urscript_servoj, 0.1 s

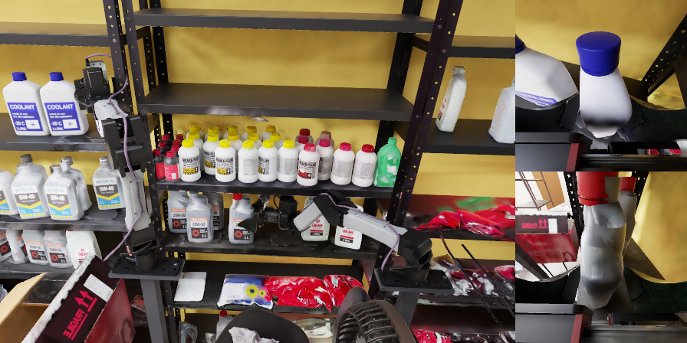R joints 43 186 130 60 -39 1, 420 142 114, 13 99 6, 99 -13 4, 86. L joints 35 86 87 -3 12 1, 418 653 602, 92 39 -5, 39 -92 0, 86. Camera -806 45 986, 88 3 -47, 4 -100 2
servoj([0.7530, 3.2378, 2.2633, 1.0546, -0.6864, 0.0100]) # right
rq_move(2) # right
servoj([0.6115, 1.5074, 1.5108, -0.0564, 0.2070, 0.0126]) # left
rq_move(2) # left

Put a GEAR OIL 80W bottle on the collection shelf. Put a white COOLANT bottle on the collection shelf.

servoj([0.7595, 3.3012, 2.3259, 0.9841, -0.6681, 0.0109]) # right
rq_move(0) # right
servoj([0.5861, 1.5137, 1.5137, -0.0174, 0.1302, 0.0008]) # left
rq_move(0) # left
